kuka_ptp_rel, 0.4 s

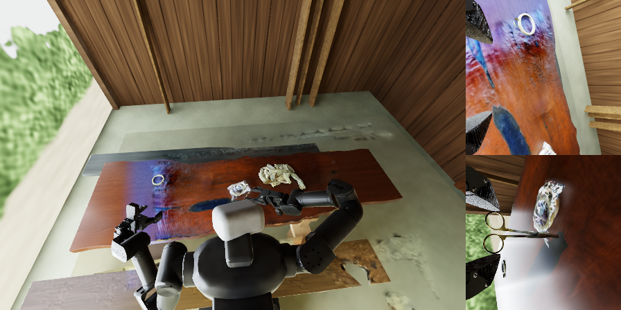R joints -106 -58 145 -117 100 6 11, 460 -113 177, 52 61 -60, -76 65 0, 63. L joints 12 15 45 -132 -18 54 -80, 379 449 252, 76 -29 -58, -38 -92 -3, 92. Camera -124 19 1306, 63 -4 -78, -8 -100 -2

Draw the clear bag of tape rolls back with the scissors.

R: PTP_REL {A1 -3.13, A2 -1.81, A3 -2.47, A4 -11.81, A5 -10.22, A6 -2.26, A7 20.13}
R: GRIP(22.7)
